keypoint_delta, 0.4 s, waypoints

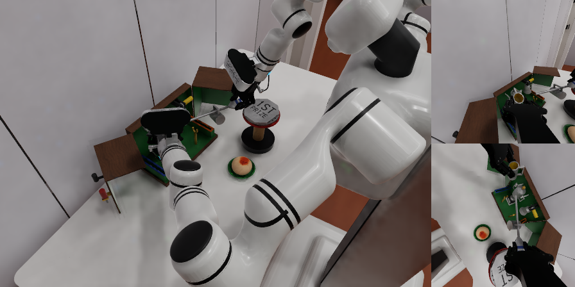R 61 653 726, -31 92 22, -43 -34 83, 24. L -142 638 599, -27 47 84, 96 12 25, 32. Camera 849, 0 76 66, 100 0 0

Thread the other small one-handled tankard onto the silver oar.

R500500500496497507503502494 L528527507490484505511486511
